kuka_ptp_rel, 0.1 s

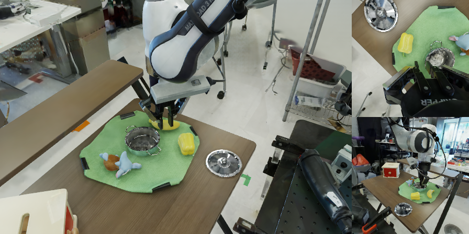R joints -11 47 7 -99 -8 146 33, 654 -55 78, -1 2 -100, 56 83 1, 27. Camera 300 456 620, 41 -65 -64, -85 -53 0

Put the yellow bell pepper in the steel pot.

PTP_REL {A1 0.30, A2 -0.95, A3 -0.48, A4 -1.72, A5 0.71, A6 0.72, A7 1.98}
GRIP(27.8)
